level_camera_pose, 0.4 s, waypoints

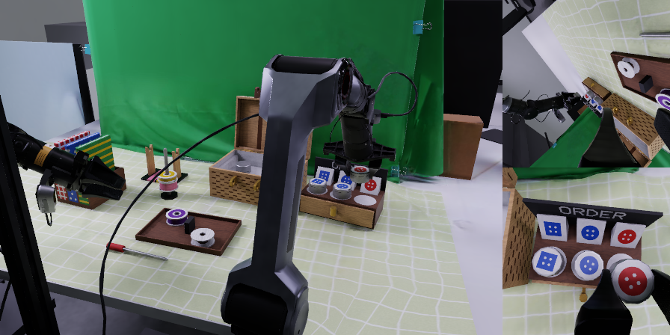R 240 356 815, 25 84 48, 92 -5 -39, 42. L -265 346 707, 90 43 -1, -35 74 58, 45. Camera 490, 0 39 92, 100 0 0
R560589454525584548592495461042 L434587427590543499465574558045

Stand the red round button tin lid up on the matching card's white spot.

R566598456523587544588500453000 L434587427590543499465574558046
